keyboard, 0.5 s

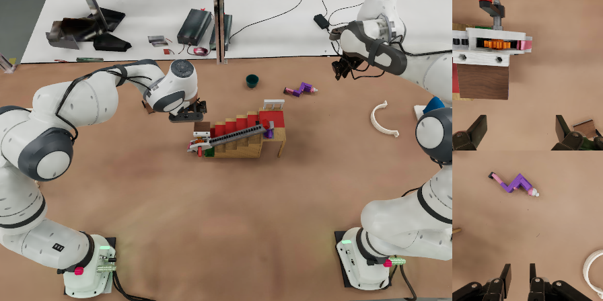R 453 920 788, -1 100 0, 93 1 37, 27. L -165 1024 671, -9 98 16, -99 -8 -10, 85. Camera 1206, -1 90 44, 100 1 0

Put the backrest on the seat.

R> x1 L> a50 f25 w28 i12 q5 j4
